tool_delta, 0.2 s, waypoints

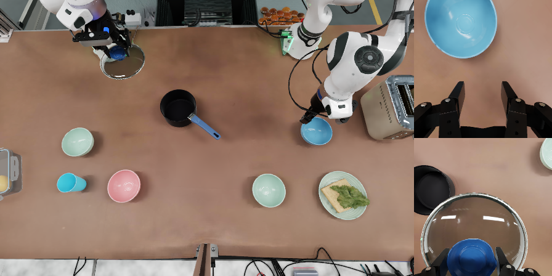R -332 613 532, 0 100 -1, -100 0 -9, 63. L 392 769 349, 1 100 2, -65 2 -76, 50. Camera 940, -1 95 32, 100 1 0

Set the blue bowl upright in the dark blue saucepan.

R501504495500499500459 L521459501498501499501
